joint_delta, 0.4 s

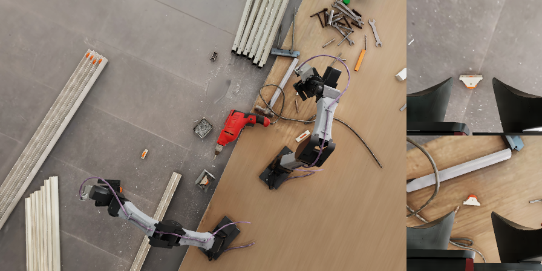R joints -69 101 79 -47 -23 -59, 172 -585 119, 48 -18 -86, -13 -98 14, 70. L joints 15 140 118 -37 -9 -16, 545 398 36, 46 29 -84, 56 -83 2, 73. Camera 340 -57 1449, 3 -3 -100, -75 -66 0

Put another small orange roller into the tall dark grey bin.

R489541476561523559501 L500500500500500500499
